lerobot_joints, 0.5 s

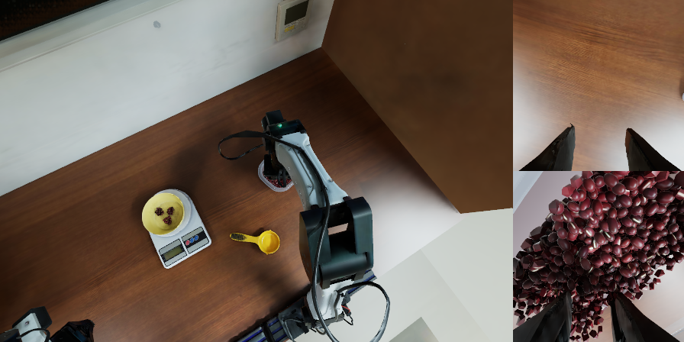R joints -16 120 92 -67 5 16, 364 -361 51, -11 -6 -99, -50 -86 11, 27. L joints -11 68 60 -63 -9 -24, 250 228 168, 32 9 -94, 27 -96 0, 41. Camera 226 -196 726, 27 -14 -95, -49 -87 0
{"right_j1.pos": -15.6, "right_j2.pos": 120.4, "right_j3.pos": 91.8, "right_j4.pos": -66.9, "right_j5.pos": 4.7, "right_j6.pos": 15.6, "right_grip.pos": 28, "left_j1.pos": -11.3, "left_j2.pos": 68.3, "left_j3.pos": 59.6, "left_j4.pos": -63.3, "left_j5.pos": -9.0, "left_j6.pos": -24.0, "left_grip.pos": 43}

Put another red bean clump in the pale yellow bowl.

{"right_j1.pos": -15.6, "right_j2.pos": 121.0, "right_j3.pos": 90.3, "right_j4.pos": -64.7, "right_j5.pos": 5.3, "right_j6.pos": 15.7, "right_grip.pos": 29, "left_j1.pos": -11.3, "left_j2.pos": 68.3, "left_j3.pos": 59.6, "left_j4.pos": -63.3, "left_j5.pos": -9.0, "left_j6.pos": -24.0, "left_grip.pos": 43}
